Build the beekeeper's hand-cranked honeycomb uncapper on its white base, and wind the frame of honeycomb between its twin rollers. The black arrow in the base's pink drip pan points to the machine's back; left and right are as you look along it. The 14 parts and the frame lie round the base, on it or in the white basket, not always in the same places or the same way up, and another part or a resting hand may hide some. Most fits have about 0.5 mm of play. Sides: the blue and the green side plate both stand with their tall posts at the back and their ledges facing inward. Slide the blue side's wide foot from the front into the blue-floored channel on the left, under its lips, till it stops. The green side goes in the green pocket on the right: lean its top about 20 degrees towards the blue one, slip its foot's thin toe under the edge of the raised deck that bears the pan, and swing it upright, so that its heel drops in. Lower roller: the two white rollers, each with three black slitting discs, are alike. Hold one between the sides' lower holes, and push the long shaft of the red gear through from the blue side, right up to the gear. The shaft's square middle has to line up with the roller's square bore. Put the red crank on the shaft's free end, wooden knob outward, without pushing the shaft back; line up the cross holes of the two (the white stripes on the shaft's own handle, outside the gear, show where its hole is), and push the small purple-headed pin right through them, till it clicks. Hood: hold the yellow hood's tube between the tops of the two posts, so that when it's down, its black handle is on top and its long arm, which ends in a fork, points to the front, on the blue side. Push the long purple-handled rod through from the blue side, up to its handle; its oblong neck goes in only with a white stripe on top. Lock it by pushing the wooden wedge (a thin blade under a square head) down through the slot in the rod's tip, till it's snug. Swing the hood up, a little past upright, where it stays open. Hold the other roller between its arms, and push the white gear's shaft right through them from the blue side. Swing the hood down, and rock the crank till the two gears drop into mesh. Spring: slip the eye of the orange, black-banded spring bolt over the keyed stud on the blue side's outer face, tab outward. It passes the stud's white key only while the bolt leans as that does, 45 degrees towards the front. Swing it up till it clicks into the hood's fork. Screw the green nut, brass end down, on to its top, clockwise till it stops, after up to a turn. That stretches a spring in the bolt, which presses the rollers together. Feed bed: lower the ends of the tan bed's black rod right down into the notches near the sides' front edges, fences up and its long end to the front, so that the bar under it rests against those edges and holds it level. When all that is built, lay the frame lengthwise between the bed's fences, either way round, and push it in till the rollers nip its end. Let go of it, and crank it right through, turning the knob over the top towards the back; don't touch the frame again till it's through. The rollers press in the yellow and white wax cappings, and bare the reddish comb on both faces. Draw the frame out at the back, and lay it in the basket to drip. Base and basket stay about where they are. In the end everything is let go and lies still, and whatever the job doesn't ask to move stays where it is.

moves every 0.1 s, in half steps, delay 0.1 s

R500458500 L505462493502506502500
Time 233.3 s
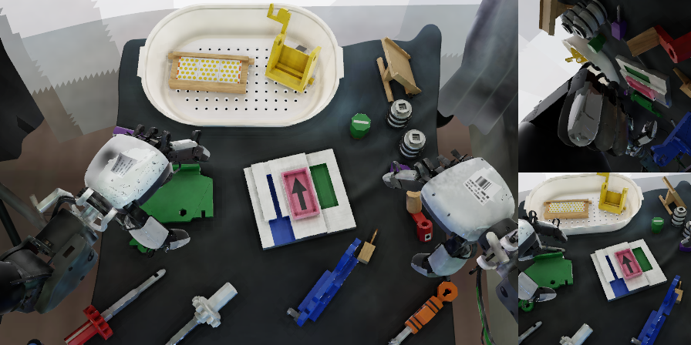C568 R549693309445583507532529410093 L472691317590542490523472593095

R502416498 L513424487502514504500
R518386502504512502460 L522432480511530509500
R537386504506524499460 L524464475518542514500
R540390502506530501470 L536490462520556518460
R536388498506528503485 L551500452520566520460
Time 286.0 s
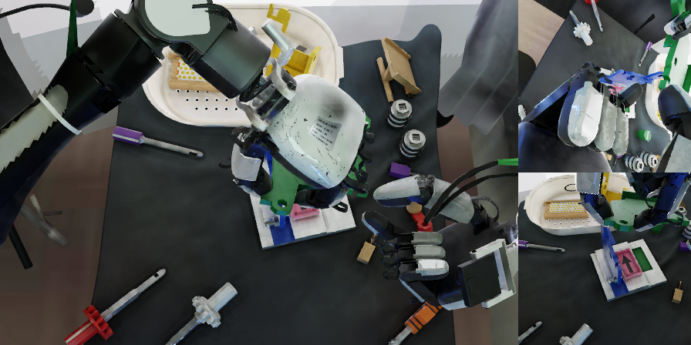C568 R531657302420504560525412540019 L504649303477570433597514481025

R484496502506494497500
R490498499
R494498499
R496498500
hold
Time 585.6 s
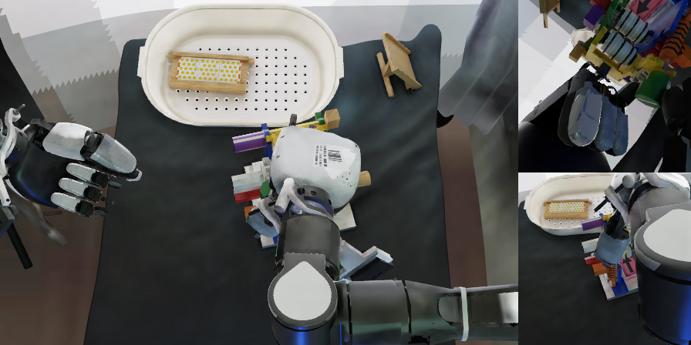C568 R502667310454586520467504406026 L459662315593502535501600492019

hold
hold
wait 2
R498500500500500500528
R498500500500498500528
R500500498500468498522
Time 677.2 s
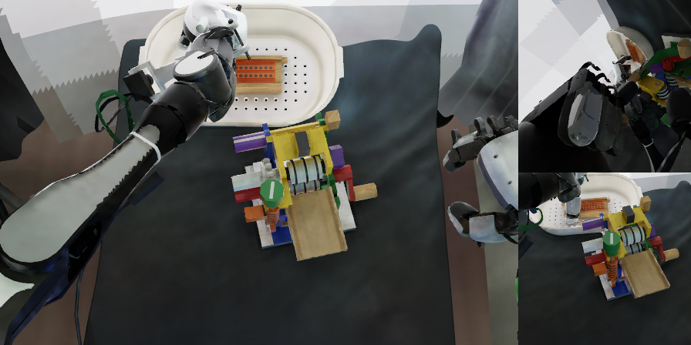C568 R556662310446581522514534407035 L479705374534594500499500600065

L500500500500500500505
L502500500500500498505
hold
hold
hold
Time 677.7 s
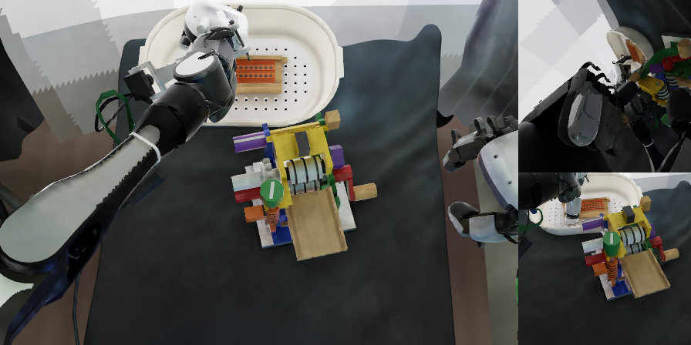C568 R556662310446581522514534407035 L479705374534594500499500600066

L491458489
L481414476
L473398453502498500481
L461404434502496500481
L455422416500498502487
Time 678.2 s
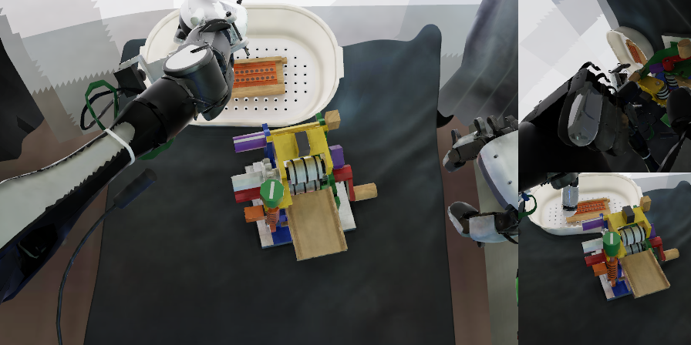C568 R556662310446581522514534407035 L477689365534594499501501600056

L456428410500498500495
L458430408
L458432404
L463444415
L468454427
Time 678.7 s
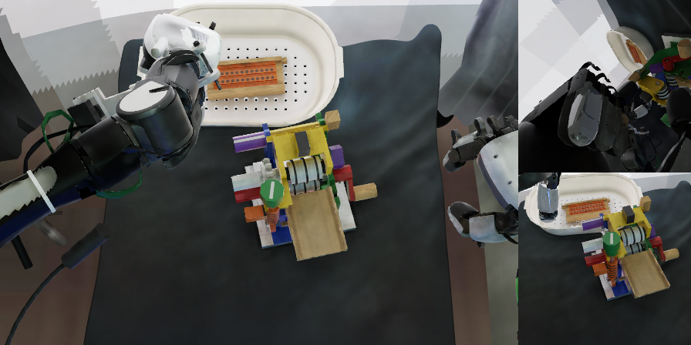C568 R556662310446581522514534407035 L471676345534594498501502600052

L471460433
L479474458
L480476460
L478472446
L479470438
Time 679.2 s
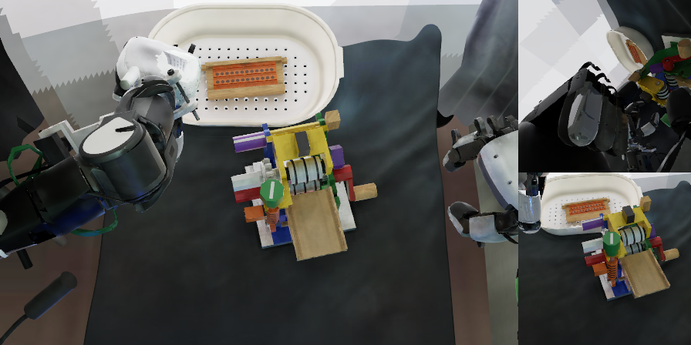C568 R556662310446581522514534407035 L466668330534594499500501600052

L481478458
L482484466
L484486465
L486488465
L489490471
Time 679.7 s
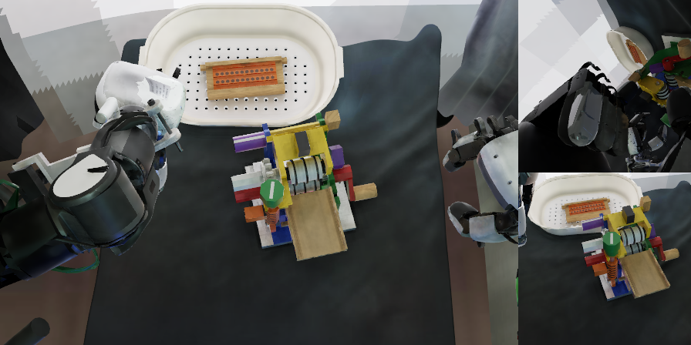C568 R556662310446581522514534407035 L463664321534594499500501600051

L490492479
L492494483
L492494485
L492494485
L492494485
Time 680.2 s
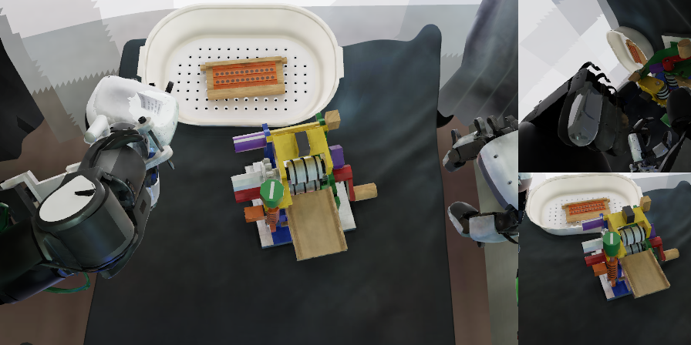C568 R556662310446581522514534407035 L461663316534594499500501600051

L493494487
L495496492
L496496496
hold
hold
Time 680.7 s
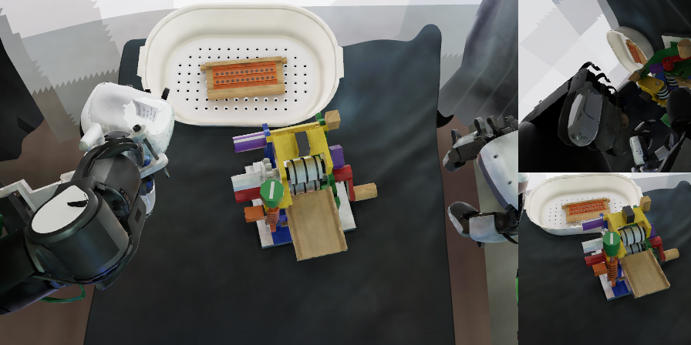C568 R556662310446581522514534407035 L461663314534594499500501600051

hold
hold
hold
hold
hold
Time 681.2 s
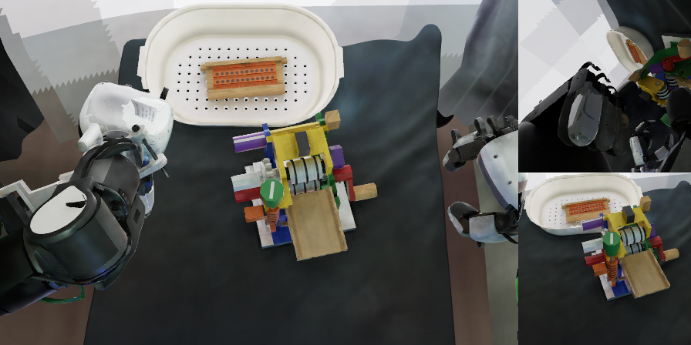C568 R556662310446581522514534407035 L460662314534594499500501600051

hold
hold
hold
hold
hold
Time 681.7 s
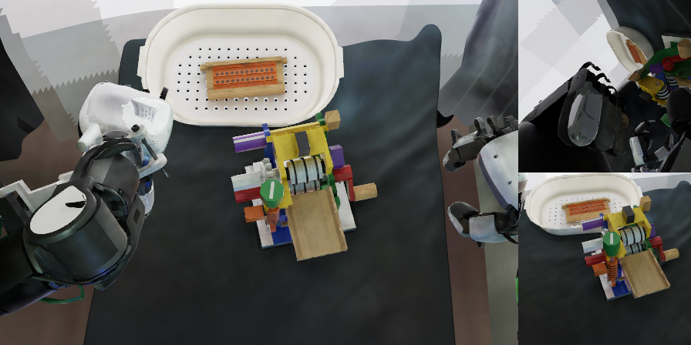C568 R556662310446581522514534407035 L460662314534594499500501600051

hold
hold
hold
hold
hold
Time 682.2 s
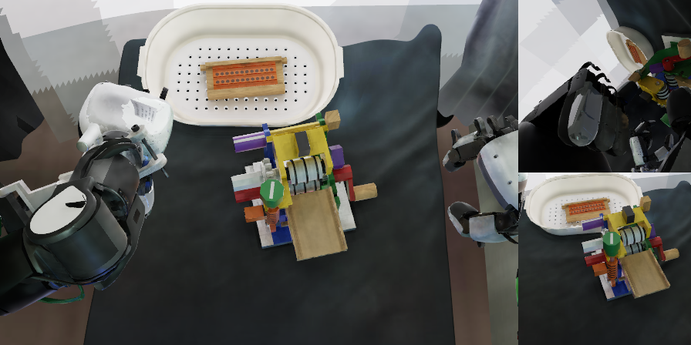C568 R556662310446581522514534407035 L460662314534594499500501600051

done
